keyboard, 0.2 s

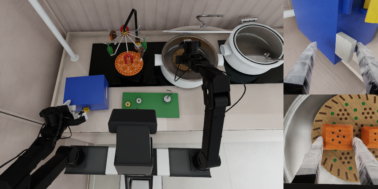R 229 755 540, -4 74 67, 100 0 7, 43. L -365 715 222, -6 62 78, 6 79 -62, 57. Camera 844, -1 93 37, 100 1 0

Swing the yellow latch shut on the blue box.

R> f10 w3 x12 L> d1 s9 x2
